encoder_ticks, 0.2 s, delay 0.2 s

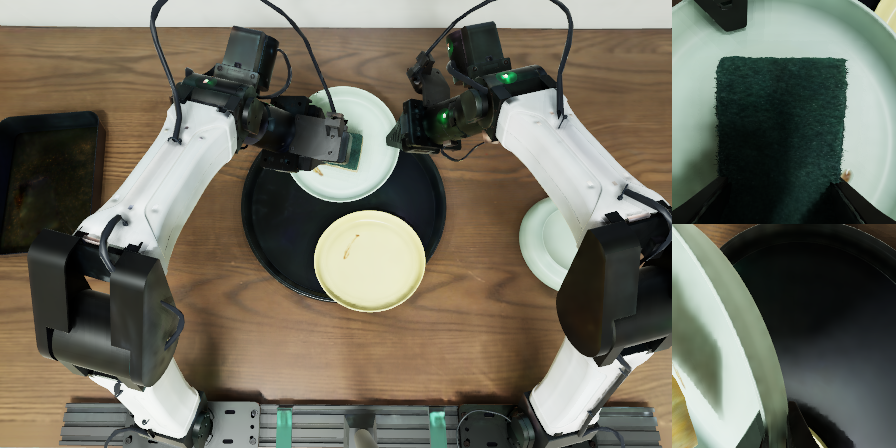R joints 14 115 92 -46 -31 11, 428 -54 137, 18 57 -80, 22 -81 -54, 8. L joints -14 108 88 -46 31 86, 406 61 154, 20 -57 -80, -92 17 -35, 43. Camera 63 35 788, 32 0 -95, 1 -100 0
2203,3351,3100,1525,1694,2169,8,1886,3281,3046,1519,2399,3028,43

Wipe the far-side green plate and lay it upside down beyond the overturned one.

2203,3354,3100,1528,1694,2169,0,1865,3179,2779,1800,2381,2994,0
